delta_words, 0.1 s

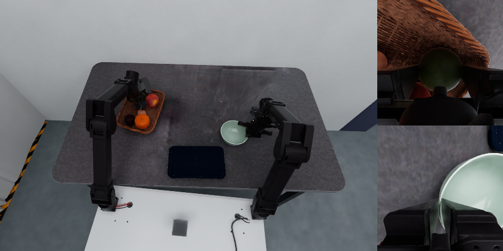R 299 900 503, -26 96 4, -94 -26 21, 5. L -259 906 741, 5 89 45, -42 -39 82, 63. Camera 946, 1 85 53, 100 -1 0

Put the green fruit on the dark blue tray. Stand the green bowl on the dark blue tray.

R left 2 up 13 near 2 tipaway 0 close 5 L up 22 close 10
